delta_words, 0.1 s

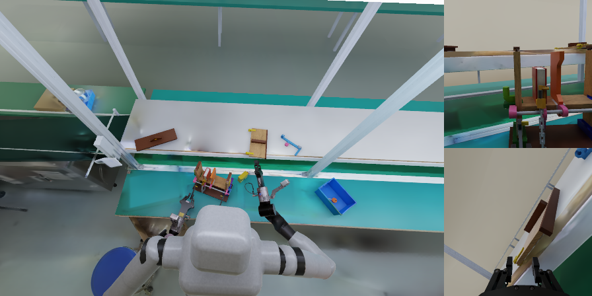R 212 952 435, -15 -21 97, 44 86 26, 28. L -169 1119 295, 36 -2 93, 93 0 -36, 14. Camera 1196, 1 87 49, 100 -2 0

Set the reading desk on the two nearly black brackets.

R left 1 up 3 away 8 tipnear 2 cw 10 tipleft 8 open 1 L right 0 close 1
